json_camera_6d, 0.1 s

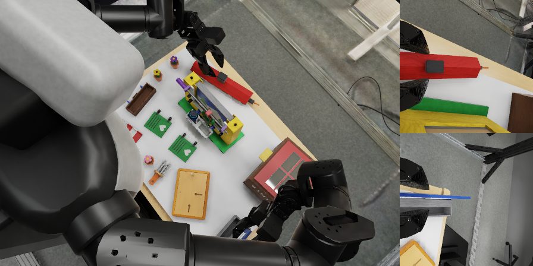R 122 330 917, -47 68 56, -75 -64 15, 32. L 66 -235 1143, 48 52 71, -56 80 -21, 41. Camera 1142, 0 -25 -97
{"right": {"position": [0.122, 0.330, 0.917], "rotation": [-0.460, 0.346, -0.818, -0.751, -0.643, 0.151], "gripper": 0.032}, "left": {"position": [0.066, -0.235, 1.143], "rotation": [0.679, 0.297, -0.672, -0.558, 0.803, -0.209], "gripper": 0.041}}

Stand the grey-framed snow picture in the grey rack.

{"right": {"position": [0.120, 0.296, 0.918], "rotation": [-0.409, 0.444, -0.797, -0.808, -0.583, 0.090], "gripper": 0.037}, "left": {"position": [0.066, -0.235, 1.143], "rotation": [0.679, 0.296, -0.672, -0.557, 0.803, -0.209], "gripper": 0.042}}
